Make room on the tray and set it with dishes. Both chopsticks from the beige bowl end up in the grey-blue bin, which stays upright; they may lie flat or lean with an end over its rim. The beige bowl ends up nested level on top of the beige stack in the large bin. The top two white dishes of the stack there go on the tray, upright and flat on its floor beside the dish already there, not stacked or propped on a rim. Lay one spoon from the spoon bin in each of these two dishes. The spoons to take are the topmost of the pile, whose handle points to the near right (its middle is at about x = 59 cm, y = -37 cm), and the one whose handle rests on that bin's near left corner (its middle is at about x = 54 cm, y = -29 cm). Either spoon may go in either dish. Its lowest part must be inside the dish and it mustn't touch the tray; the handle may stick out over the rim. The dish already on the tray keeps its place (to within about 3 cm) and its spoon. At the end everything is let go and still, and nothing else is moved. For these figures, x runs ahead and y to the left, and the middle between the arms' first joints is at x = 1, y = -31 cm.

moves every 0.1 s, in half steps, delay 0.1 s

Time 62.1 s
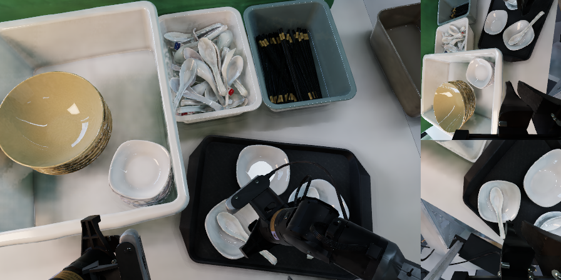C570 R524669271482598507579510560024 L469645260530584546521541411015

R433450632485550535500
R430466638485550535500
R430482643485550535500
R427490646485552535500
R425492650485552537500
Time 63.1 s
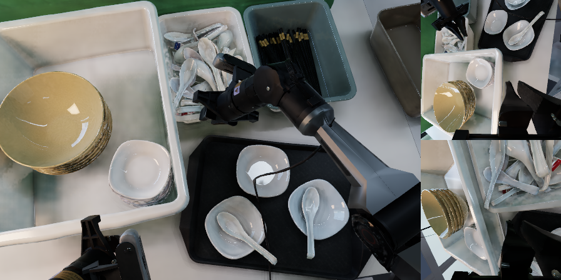C570 R497666330448585511584553488025 L469645260530584546521541411015

R457482590495532525500
R470482563497522520500
R483482532499512512500
R490480514501506506500
R494480505
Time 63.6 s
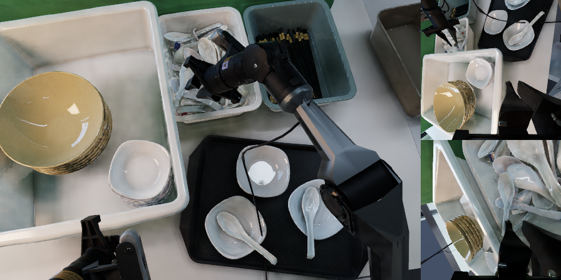C570 R491667345442579519574561471028 L469645260530584546521541411015

R495480503
R496482502
R496484502
R496486502
R497490499
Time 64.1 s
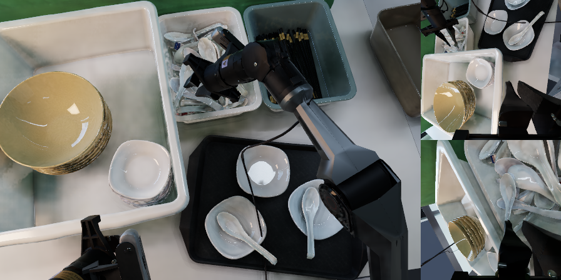C570 R490665346441579519573562469028 L469645260530584546521541411015

R497492499
R499494498
R499496498
R499496498
R499496498
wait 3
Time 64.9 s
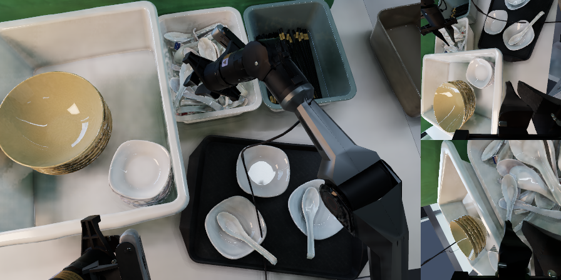C570 R490664346441578520572562470028 L469645260530584546521541411015

hold
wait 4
R491512505498500501500
R483522507496500497500
R470542511494500497500
R460564510489500492500
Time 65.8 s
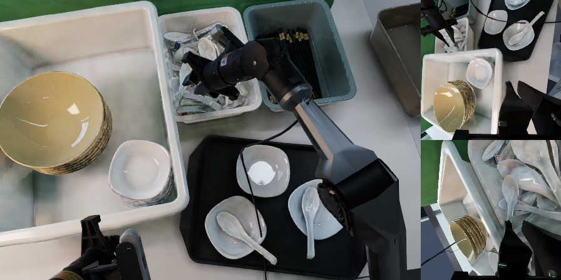C570 R489665347441578520572563470028 L469645260530584546521541411015

R465566507489500492500
R475560504492502493500
R482546505495502494500
R486536507
R495524507
